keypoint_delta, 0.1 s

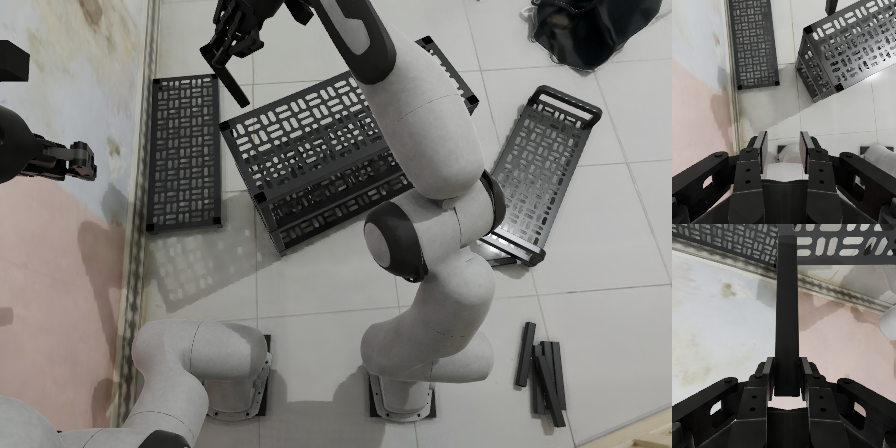R -203 584 540, -66 66 -35, 46 0 -89, 21. L -316 443 232, 0 96 28, 100 0 0, 30. Camera 1190, 1 94 35, 100 -1 0

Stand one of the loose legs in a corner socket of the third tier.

R496502498511503483491504520 L500500500495500500504500500
